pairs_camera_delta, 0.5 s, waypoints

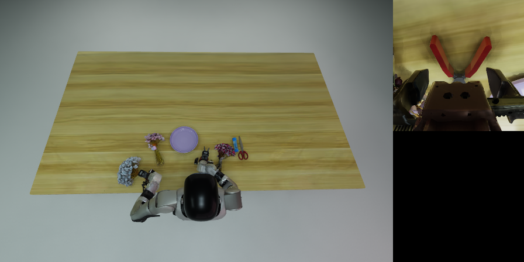R 51 189 1157, 11 -7 99, -98 -19 9, 79. L -305 286 1101, -51 18 84, -37 84 -40, 59. Camera 1167, 0 -40 -92

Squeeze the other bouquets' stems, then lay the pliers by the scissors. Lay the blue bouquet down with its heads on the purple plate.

R: position x=-3 y=+6 z=+22 rotation rx=+0.9 ry=+0.3 rz=+2.1 grip=+1 | L: position x=+0 y=+7 z=+27 rotation rx=+1.0 ry=-0.1 rz=-0.7 grip=-1
